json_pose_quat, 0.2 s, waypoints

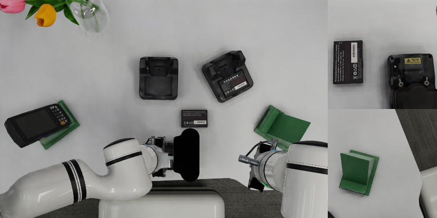R 245 -189 199, -3 -8 -100, -95 31 0, 0. L 264 -3 49, -1 -18 -98, -100 3 1, 55. Camera 296 -4 878, 10 -1 -99, -3 -100 0
{"right": {"position": [0.245, -0.189, 0.199], "rotation": [0.035, 0.587, -0.809, 0.024], "gripper": 0.000}, "left": {"position": [0.264, -0.003, 0.049], "rotation": [0.066, 0.694, -0.714, 0.061], "gripper": 0.055}}

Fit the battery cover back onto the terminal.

{"right": {"rotation": [0.035, 0.586, -0.809, 0.023]}, "left": {"position": [0.261, -0.003, 0.047], "rotation": [0.066, 0.695, -0.714, 0.060], "gripper": 0.014}}
